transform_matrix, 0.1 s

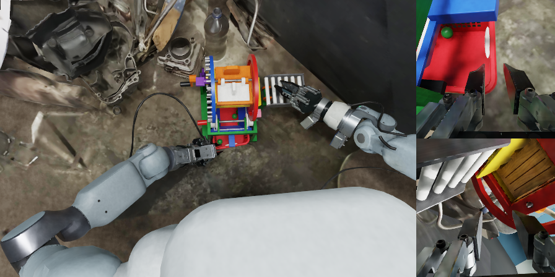R 454 -199 259, 65 72 -24, -56 67 49, 34. L 316 -12 60, 20 -70 -69, -98 -9 -20, 20. Camera 104 48 1194, 22 -2 -98, -9 -100 0
right matrix: -0.514 -0.558 0.651 0.454 0.180 0.672 0.718 -0.199 -0.839 0.487 -0.245 0.259; gripper: 0.034
left matrix: -0.077 -0.976 0.203 0.316 -0.712 -0.088 -0.697 -0.012 0.698 -0.198 -0.688 0.060; gripper: 0.020

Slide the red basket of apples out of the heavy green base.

right matrix: -0.514 -0.558 0.651 0.454 0.180 0.672 0.719 -0.199 -0.838 0.487 -0.245 0.259; gripper: 0.035
left matrix: -0.081 -0.975 0.206 0.317 -0.712 -0.088 -0.697 -0.015 0.698 -0.203 -0.687 0.056; gripper: 0.018
